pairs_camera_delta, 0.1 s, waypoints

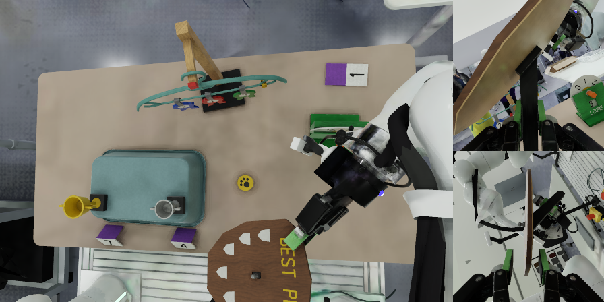R 119 150 487, -62 75 23, 55 21 81, 37. L 42 245 582, 14 -97 -21, 97 10 23, 21. Camera 860, -19 -6 -98

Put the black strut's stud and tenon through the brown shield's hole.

R: position x=+5 y=-10 z=-1 rotation rx=+0.0 ry=+0.6 rz=-0.5 grip=+31 | L: position x=+0 y=+0 z=+0 rotation rx=-0.2 ry=+0.1 rz=+0.0 grip=-21
